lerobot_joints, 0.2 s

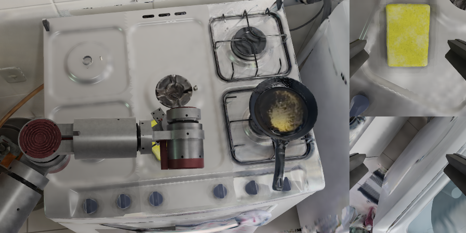R joints 136 -26 -88 -121 84 129 11, 317 -471 130, 29 0 -96, 62 -76 19, 82. L joints -2 109 3 -58 -81 91 -120, 373 46 79, 24 12 -96, 46 -89 0, 83. Camera 7 53 1147, 36 -4 -93, -11 -99 0
{"right_j1.pos": 135.5, "right_j2.pos": -26.2, "right_j3.pos": -88.4, "right_j4.pos": -121.2, "right_j5.pos": 83.7, "right_j6.pos": 128.8, "right_j7.pos": 11.4, "right_grip.pos": 100, "left_j1.pos": -2.3, "left_j2.pos": 108.6, "left_j3.pos": 3.4, "left_j4.pos": -57.9, "left_j5.pos": -80.8, "left_j6.pos": 90.8, "left_j7.pos": -120.4, "left_grip.pos": 100}

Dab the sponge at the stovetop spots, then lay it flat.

{"right_j1.pos": 135.5, "right_j2.pos": -26.2, "right_j3.pos": -88.4, "right_j4.pos": -121.2, "right_j5.pos": 83.7, "right_j6.pos": 128.8, "right_j7.pos": 11.4, "right_grip.pos": 100, "left_j1.pos": -2.1, "left_j2.pos": 108.9, "left_j3.pos": 3.5, "left_j4.pos": -57.8, "left_j5.pos": -80.6, "left_j6.pos": 90.6, "left_j7.pos": -120.3, "left_grip.pos": 100}
